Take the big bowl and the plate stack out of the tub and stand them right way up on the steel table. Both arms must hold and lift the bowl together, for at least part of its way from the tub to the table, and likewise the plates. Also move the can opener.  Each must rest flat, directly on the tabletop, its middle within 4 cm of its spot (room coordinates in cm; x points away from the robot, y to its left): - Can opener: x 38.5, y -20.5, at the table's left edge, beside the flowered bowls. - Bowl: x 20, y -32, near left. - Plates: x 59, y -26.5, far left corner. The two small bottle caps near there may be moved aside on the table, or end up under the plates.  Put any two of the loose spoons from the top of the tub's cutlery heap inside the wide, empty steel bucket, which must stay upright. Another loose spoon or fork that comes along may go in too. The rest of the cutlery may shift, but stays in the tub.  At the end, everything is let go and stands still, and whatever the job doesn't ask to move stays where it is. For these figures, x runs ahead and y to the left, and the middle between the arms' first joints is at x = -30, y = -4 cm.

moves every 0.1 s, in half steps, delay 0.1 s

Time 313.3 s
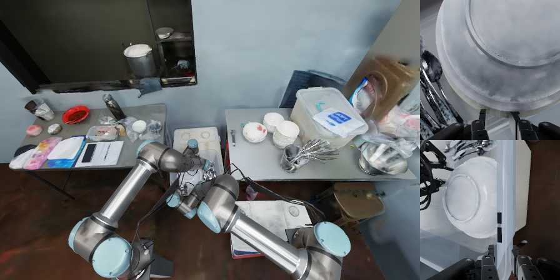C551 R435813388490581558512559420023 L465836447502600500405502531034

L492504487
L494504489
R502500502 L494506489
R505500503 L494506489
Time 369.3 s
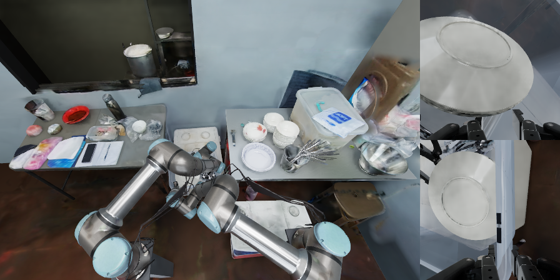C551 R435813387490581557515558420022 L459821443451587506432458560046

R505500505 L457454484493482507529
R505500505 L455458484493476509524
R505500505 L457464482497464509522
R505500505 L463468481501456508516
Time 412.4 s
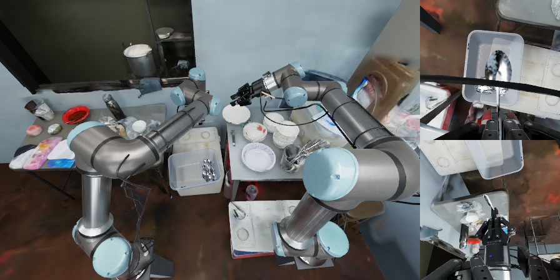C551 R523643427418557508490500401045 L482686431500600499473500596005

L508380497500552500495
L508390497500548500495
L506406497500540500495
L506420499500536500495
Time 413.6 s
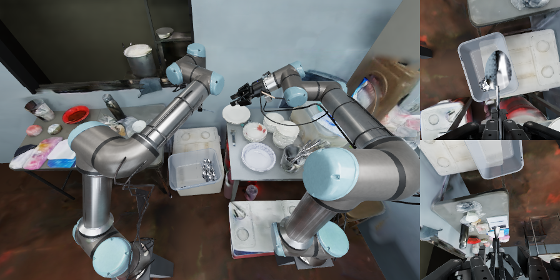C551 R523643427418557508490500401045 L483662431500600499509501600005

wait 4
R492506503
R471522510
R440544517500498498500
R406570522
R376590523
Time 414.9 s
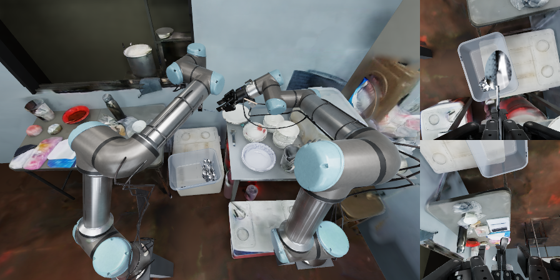C551 R504656430419558508490500400045 L483661431500600499510501600005

R424552495
R455532495
R475516498
R488508498
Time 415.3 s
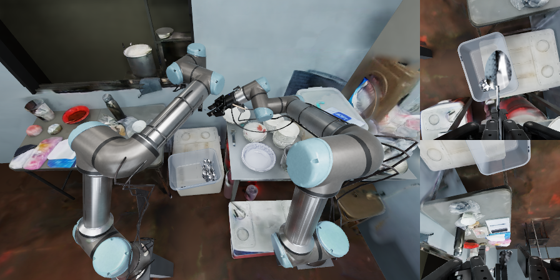C551 R494663430419558508490500400045 L483661431500600499510501600005

R494504499
R496504499
hold
hold
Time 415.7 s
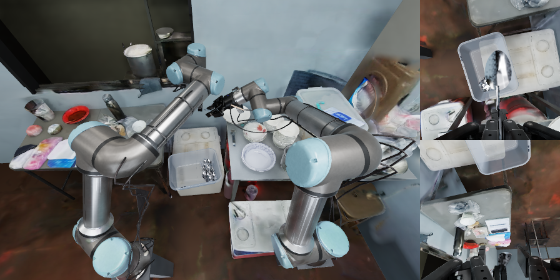C551 R493664430419558508490500400045 L483661431500600499510501600005

hold
R502500500500502502460
R502500500500502502460
R502498500500502502460
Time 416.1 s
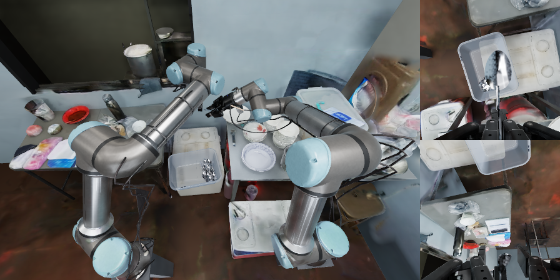C551 R492664430419558508490500400045 L483661431500600499510501600005

hold
R502496502500500500466
R502496502500500500482
R502496502500500500488
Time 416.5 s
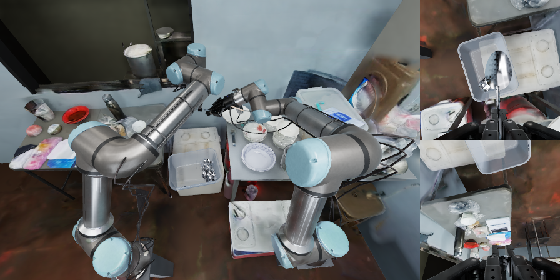C551 R493665430418557508490500401013 L483661431500600499510501600005

R500496502500500500488
R500496502500500500488
hold
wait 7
L498500500500500500515
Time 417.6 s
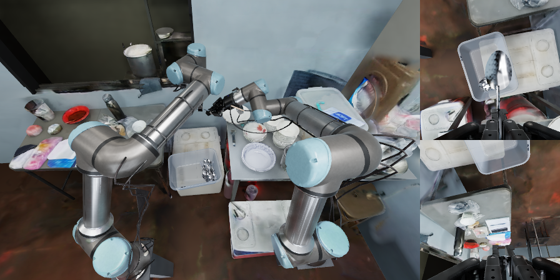C551 R493664430418557508490499401013 L483661431500600499510501600005

L498500500500500500515
L498502498500500500515
L498502498500500500515
L498500498500500500512
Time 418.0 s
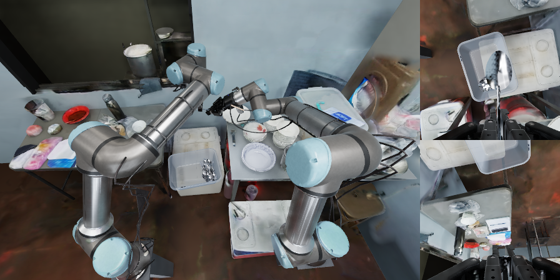C551 R493664430418557508490500401013 L483662431500600500510500600014

R500504498
R500504498
R500504498
R500504498
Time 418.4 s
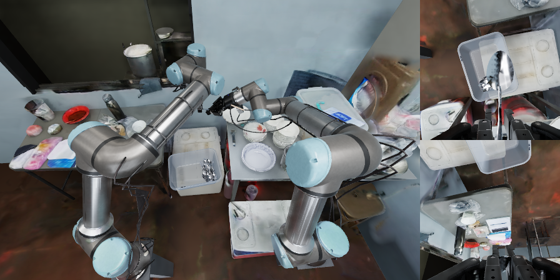C551 R493664430418557508490500401013 L483662430500600500510500600020

R500504498
hold
hold
L500476500
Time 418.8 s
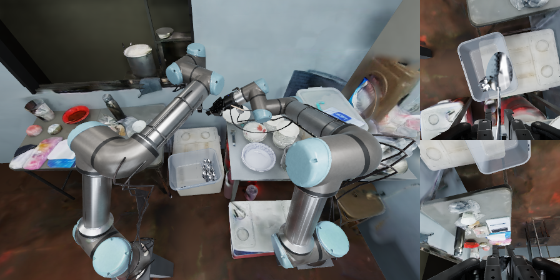C551 R493664430418557508490499401013 L483661431500600500510500600020

L500452500
L490428500
L478414499
L478428499500500500492
L482442499500500500492
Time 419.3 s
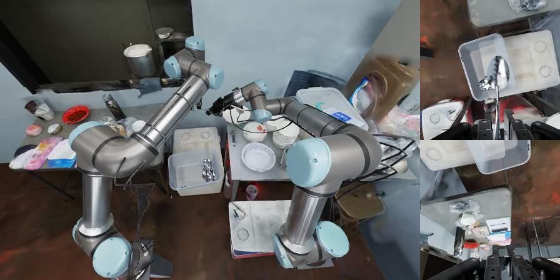C551 R493664430418557508490499401013 L482654430500600500510500600020

L490464500500500500492
L494480499
L498492500498500500495
hold
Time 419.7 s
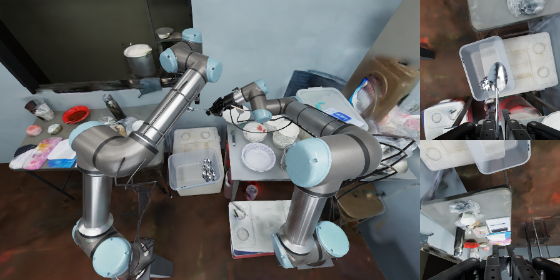C551 R493664430418557508490499401013 L480648430500600500510500600012

hold
hold
R511498508500502498490
R547496531497510496490
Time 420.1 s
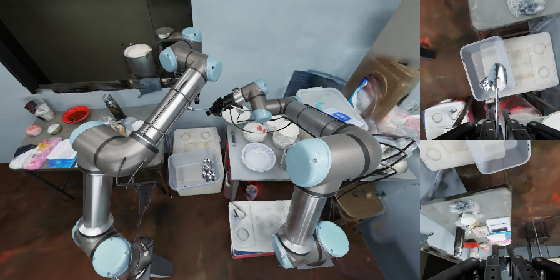C551 R493664430418557508490499401013 L480647430500600499510501600012

R605492565495524493490
R679484603490542487490
R758474631485558482490
R722478608486550486490
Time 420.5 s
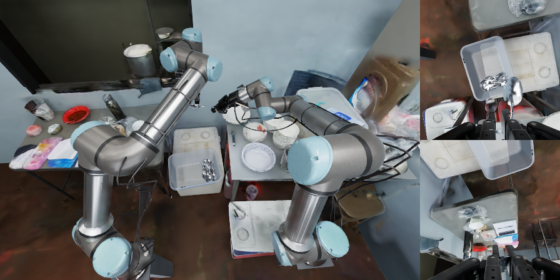C551 R503664437421560514481498402013 L480648430500600499510501600012

R784472615483562482490
R716478581486548488490
R792472584482564485490
R729476559486550488490
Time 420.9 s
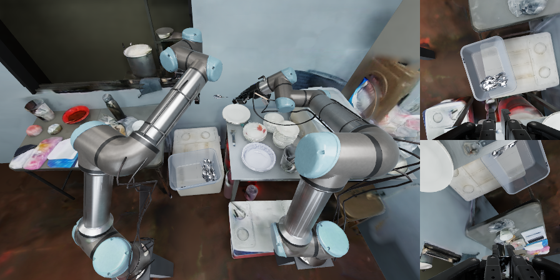C551 R534661450430566527459494409013 L480648430500600499510501600012

R818468556480568485490
R750474537484554488490
R841464522478572485490
R766472509482556489490
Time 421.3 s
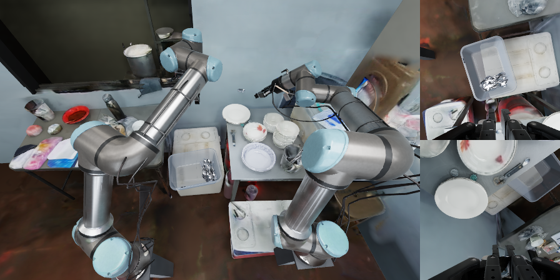C551 R566658458442572538437490423013 L480648430500600499510501600012

R703478502487542492490
R776470477482560490490
R717474476487548492490
R824462437478574489490
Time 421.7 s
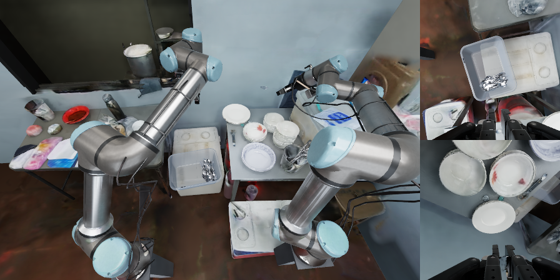C551 R597655458455578544421489440013 L480648430500600499510501600012

R758468443483558492490
R697476452487544494490
R761466408481562493490
R703472423485550494490
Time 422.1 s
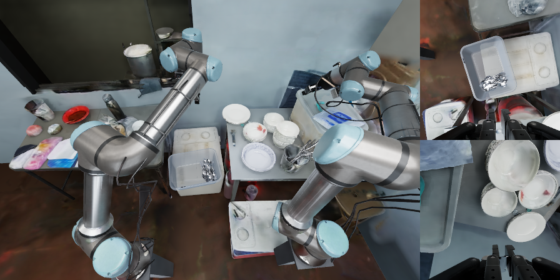C551 R629652453469582548408488462013 L480648430500600499510501600012

R791458363477574493490
R729466385483560494490
R785454324477578493490
R715464357481560497490
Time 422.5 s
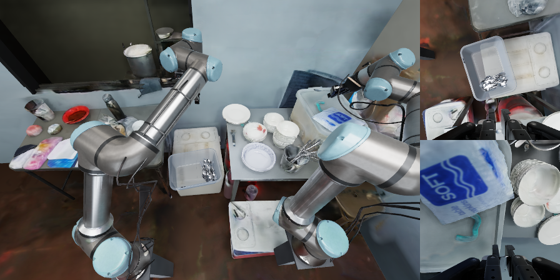C551 R659648440484587547401488488013 L480648430500600499510501600012

R753454296477576495490
R688464338481558497490
R712454284477572497490
R657464331484556498490
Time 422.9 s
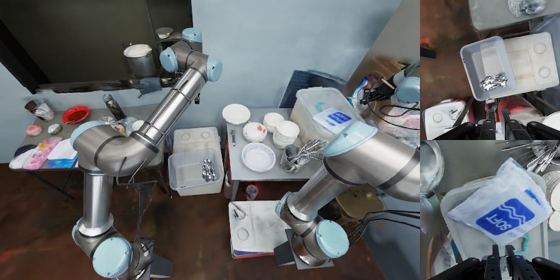C551 R687643420498591541402491517013 L480648430500600499510501600012

R672456284480568499490
R625466334486552498490
R631460296482560499490
R624458277482564499490
